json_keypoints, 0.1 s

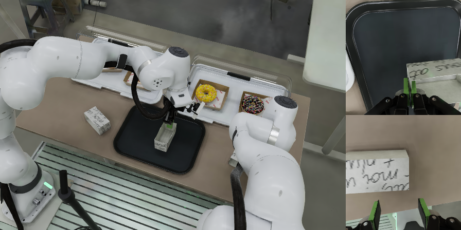R 291 -408 76, -22 3 -97, -15 -99 0, 64. L 364 -57 78, -24 0 -97, -97 1 24, 7. Camera -245 -293 1142, 52 19 -84, 35 -94 0
{"right": {"points": [317.7, -412.3, 193.4, 297.5, -367.0, 76.4, 284.7, -449.8, 76.5]}, "left": {"points": [393.1, -57.1, 194.9, 350.9, -56.5, 81.7, 376.9, -56.6, 75.2]}}

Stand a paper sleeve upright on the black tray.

{"right": {"points": [317.6, -412.2, 193.4, 297.4, -367.0, 76.4, 284.7, -449.7, 76.5]}, "left": {"points": [392.5, -57.0, 198.1, 350.0, -56.5, 85.1, 375.9, -56.6, 78.5]}}
